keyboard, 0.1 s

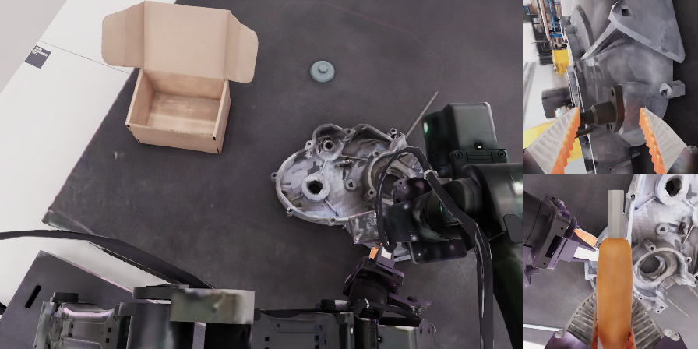R 202 545 117, 1 99 12, -14 -12 98, 18. L 209 695 107, 39 40 83, -17 92 -36, 45. Camera 750, 0 94 33, 100 0 0

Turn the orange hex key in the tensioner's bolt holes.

R> x18 L> x1
